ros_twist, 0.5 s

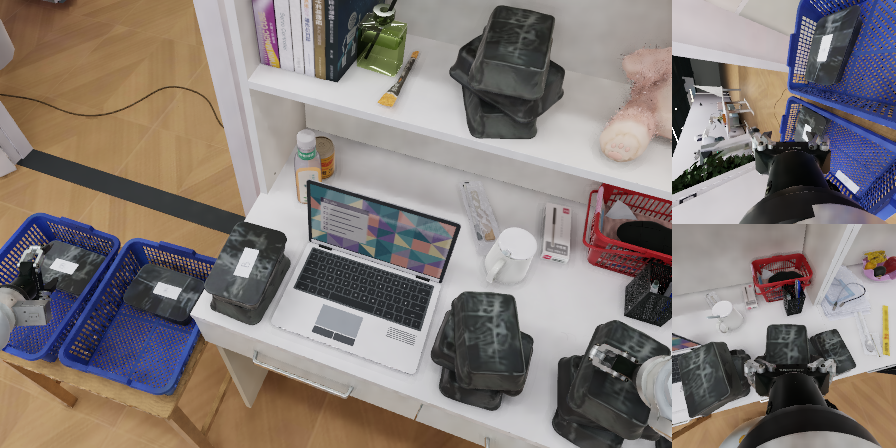R 489 -428 166, 44 -13 -89, -31 -95 -1, 101. L 486 704 -2, 77 27 -58, -57 -12 -81, 81. Camera 87 -55 1003, 55 16 -82, 27 -96 0

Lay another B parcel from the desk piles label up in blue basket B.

right_twist: {linear: {x: 0.007, y: 0.088, z: 0.067}, angular: {x: -0.01, y: -0.15, z: 0.18}}
right_gripper: {position: 0.060}
left_twist: {linear: {x: 0.011, y: -0.039, z: 0.033}, angular: {x: -0.19, y: -0.06, z: -0.03}}
left_gripper: {position: 0.082}
